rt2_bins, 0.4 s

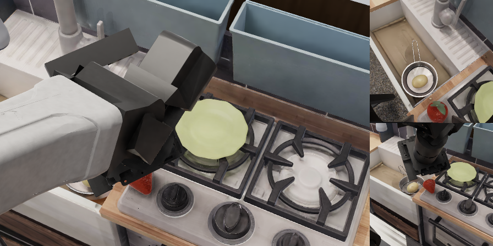R 263 14 64, 41 47 -78, 80 -59 6, 59. Camera -18 -192 631, 53 24 -81, 42 -91 0

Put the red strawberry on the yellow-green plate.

0 137 126 106 131 136 129 48
